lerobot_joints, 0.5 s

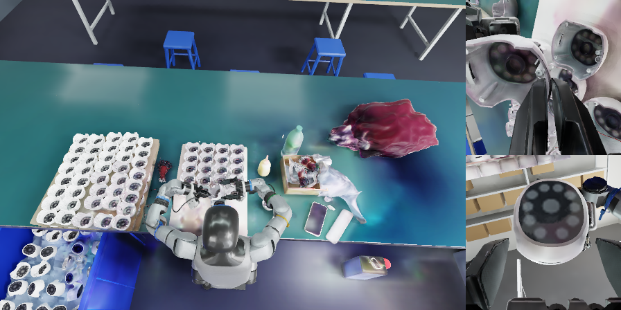R joints -71 -42 80 27 -90 16 -69, 280 21 146, -18 98 -3, -97 -18 18, 75. L joints -47 63 -30 15 -7 -62 -65, 264 88 119, 4 -81 -59, -27 56 -79, 4. Camera -192 -15 1181, 54 0 -84, 3 -100 3
{"right_j1.pos": -70.7, "right_j2.pos": -42.3, "right_j3.pos": 79.8, "right_j4.pos": 26.9, "right_j5.pos": -90.4, "right_j6.pos": 16.0, "right_j7.pos": -68.9, "right_grip.pos": 91, "left_j1.pos": -46.8, "left_j2.pos": 63.2, "left_j3.pos": -30.3, "left_j4.pos": 15.2, "left_j5.pos": -7.1, "left_j6.pos": -62.4, "left_j7.pos": -65.3, "left_grip.pos": 5}

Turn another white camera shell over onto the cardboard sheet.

{"right_j1.pos": -68.9, "right_j2.pos": -52.1, "right_j3.pos": 80.2, "right_j4.pos": 20.7, "right_j5.pos": -88.1, "right_j6.pos": 11.9, "right_j7.pos": -65.7, "right_grip.pos": 83, "left_j1.pos": -48.7, "left_j2.pos": 64.3, "left_j3.pos": -31.7, "left_j4.pos": 15.0, "left_j5.pos": -7.4, "left_j6.pos": -62.5, "left_j7.pos": -68.1, "left_grip.pos": 0}
